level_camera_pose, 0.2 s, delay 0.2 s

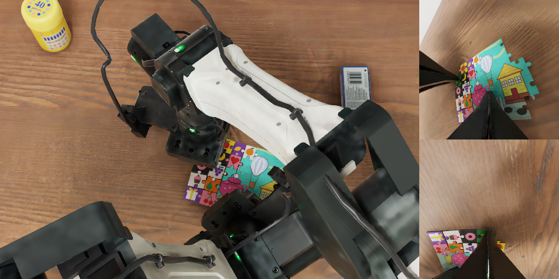R -52 835 353, -2 100 4, 30 -4 95, 0. L 5 835 276, 0 66 75, 67 55 -49, 0. Camera 850, -5 92 40, 100 5 0
R487709338498600504530496595000 L501709319500566575567555451000

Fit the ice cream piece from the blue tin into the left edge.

R487702339495600508535495593000 L500715315501573568564552444000
